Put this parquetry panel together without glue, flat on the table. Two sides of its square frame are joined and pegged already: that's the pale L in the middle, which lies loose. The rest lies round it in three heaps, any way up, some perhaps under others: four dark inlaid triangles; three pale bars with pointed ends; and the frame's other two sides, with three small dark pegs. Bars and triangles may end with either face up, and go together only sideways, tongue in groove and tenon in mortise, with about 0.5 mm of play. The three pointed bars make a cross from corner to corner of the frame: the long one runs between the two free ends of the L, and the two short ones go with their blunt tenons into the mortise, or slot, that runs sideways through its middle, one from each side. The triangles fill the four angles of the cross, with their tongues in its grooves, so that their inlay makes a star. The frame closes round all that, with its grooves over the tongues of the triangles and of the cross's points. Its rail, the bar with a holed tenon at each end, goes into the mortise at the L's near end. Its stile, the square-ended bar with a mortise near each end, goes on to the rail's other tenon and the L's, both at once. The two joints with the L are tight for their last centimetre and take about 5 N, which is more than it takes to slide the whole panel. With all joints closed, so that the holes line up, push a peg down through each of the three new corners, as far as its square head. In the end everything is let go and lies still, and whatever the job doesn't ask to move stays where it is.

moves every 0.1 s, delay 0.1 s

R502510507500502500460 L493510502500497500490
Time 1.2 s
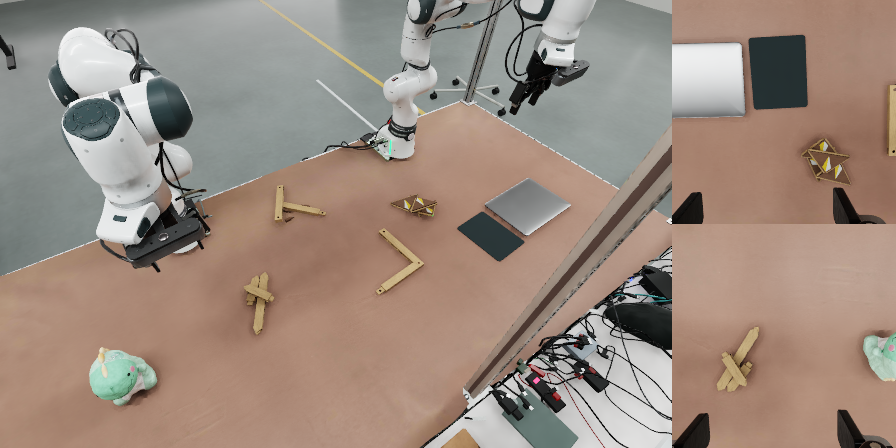C547 R420651366500600508419505442090e362601462 L640645500497600504418500443089e587601599

R505520514499504500460 L486521505500495500490
R510539527499509500460 L471541510499490499491
R513554541498512500474 L457556516499486499500
R514564553497514500489 L446566522498482499500
R513568560497515499500 L440571528498481499500
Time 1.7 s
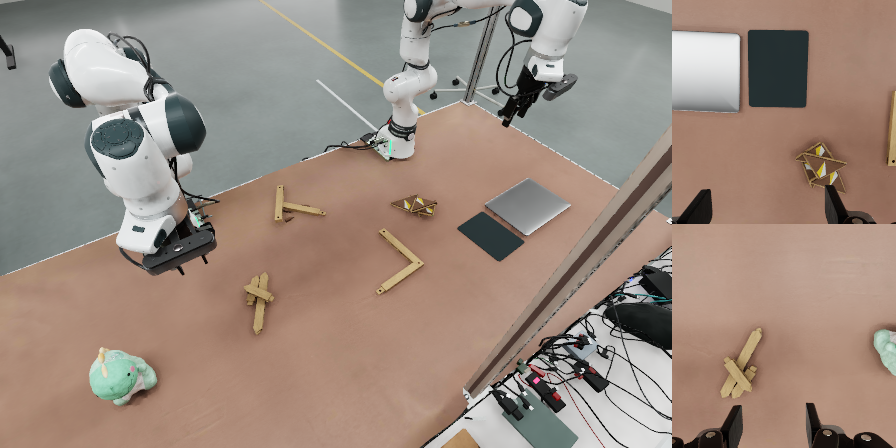C547 R424666372499600508413503450048e360600466 L633660501497600505425501434080e583600604

R511569563496516499500 L440572530497480499500
R510568562496517498500 L441572531497480499500
R510568561496517498500 L443572530497480499500
R510568559497517498500 L444571529497480498500
R511567557497517498500 L445571528497479498500
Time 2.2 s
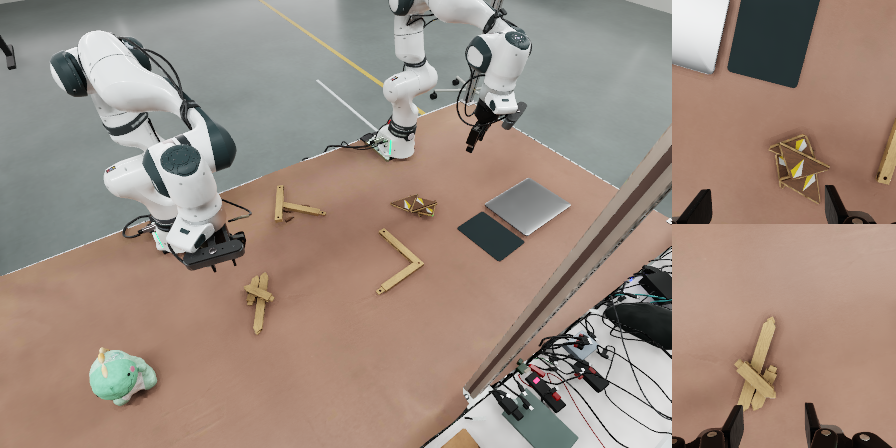C547 R431694392499600505405501467048e356600477 L613689508497600504442501418080e572600615

R512567556497518498500 L446570526497479498500
R512566554497518499500 L447569526497479498500
R512565554497517499500 L448568525497480498500
R511558548497516499500 L449567524497480498500
R511552542498514499500 L450566524497480498500
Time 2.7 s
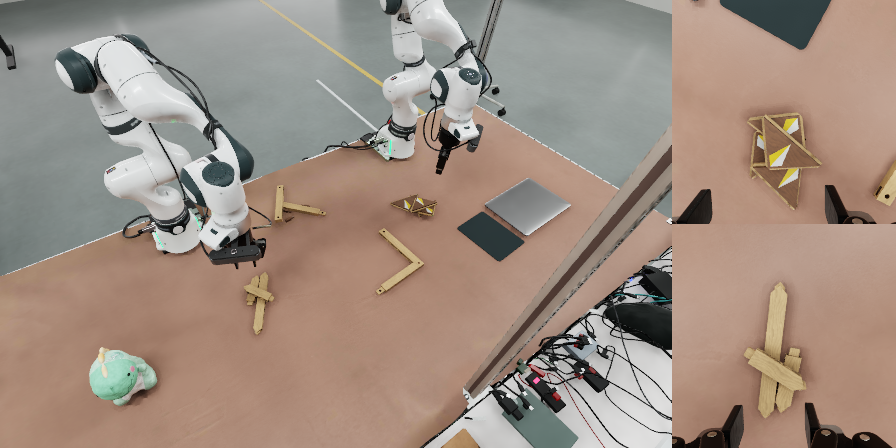C547 R436721412499600501401499487048e357600481 L593717516498600502464501407080e566600620

R510539531499511499500 L455560522498481498500
R509530522499509499500 L459555519498483499500
R508517512500506498500 L469542512499487500500
R506508507500504498500 L476532507499490501500
R505502504501503498500 L485518502499493501500
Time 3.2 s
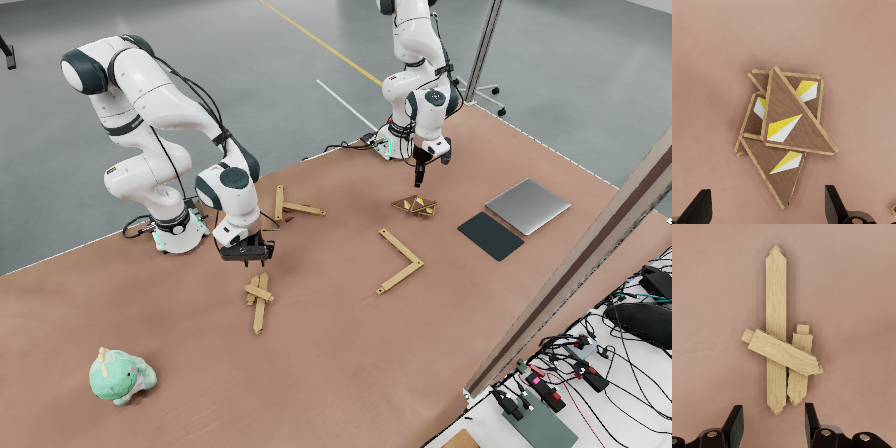C547 R438732420498600500400498496048e359600481 L579737523501600501482501402080e565601618

R504500503500503498500 L490509500499495501500
R504499503500503498500 L493503499499497501500
R504499503 L495500499
R503500503 L495499499
R502500503 L495499499
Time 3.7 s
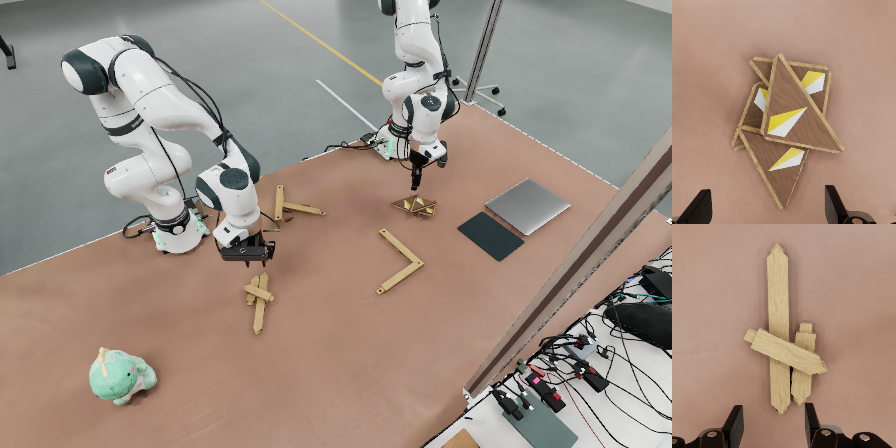C547 R439732420500600500400500498048e360600480 L578740523501600501485501401080e565600616

L496499499
L497499500
hold
hold
hold
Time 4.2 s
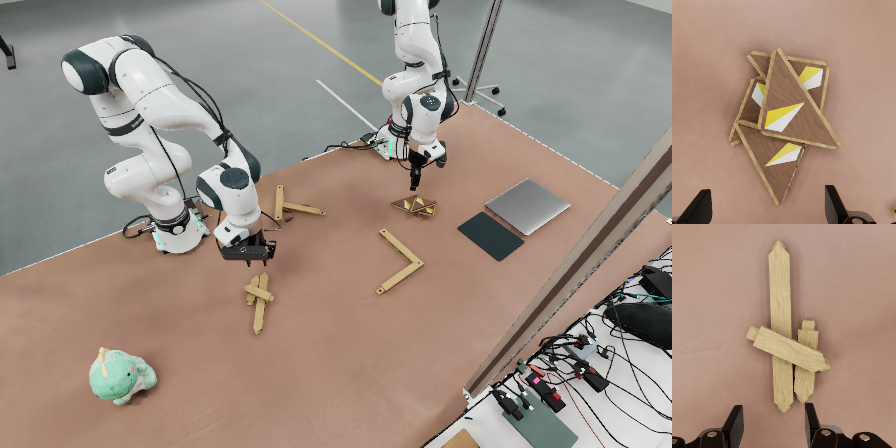C547 R439732421500600500400500499048e360600480 L576740523500600500486500401080e565600616

hold
hold
hold
hold
hold
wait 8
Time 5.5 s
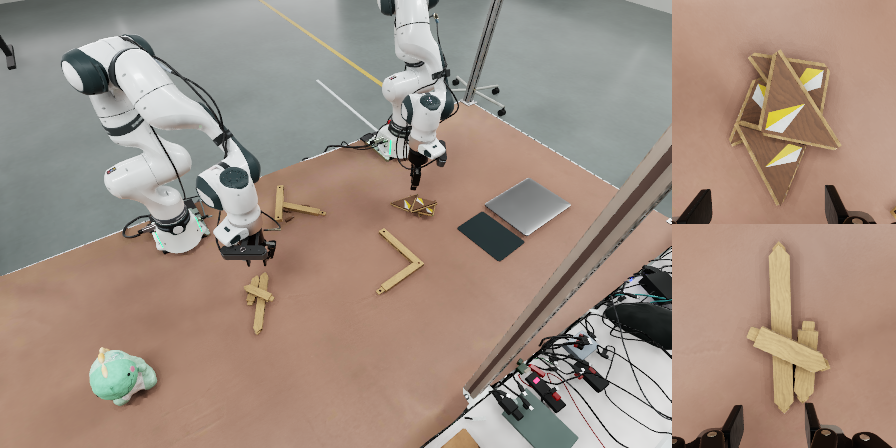C547 R439732421500600500400500499048e359600481 L577739523500600500486500401080e565600616

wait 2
R500502499500507500511
R500505497500514500511
R501510495500527500511
R502514492501537500500
R504519491501545500500
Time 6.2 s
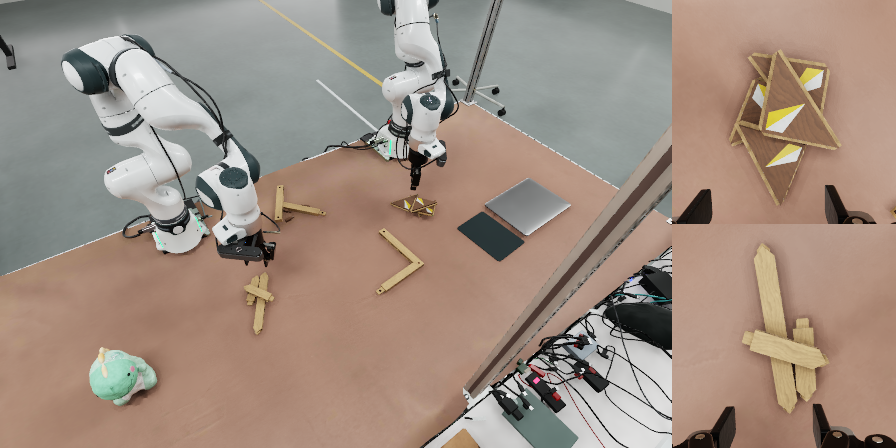C547 R439733420500600499402501522059e360600480 L577739523500600500486500401080e565600617

R506522489502548500500
R507525489502550500500
R508527489503551500500
R509527489503551500500
R509526488502551500500
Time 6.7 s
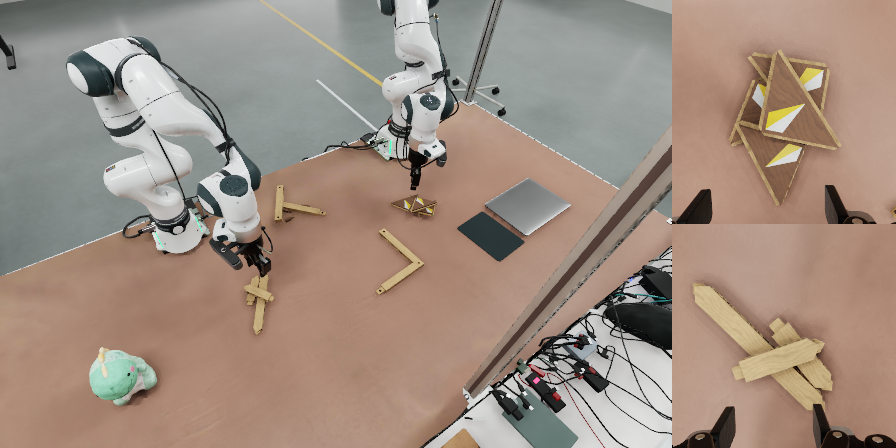C547 R439739418500600499437501578059e364600477 L577739523500600500486500401080e565600617

R510525487502551500500
R510524486502551500500
R510524486502550501500
R511524486502549501500
R511523487502544500500
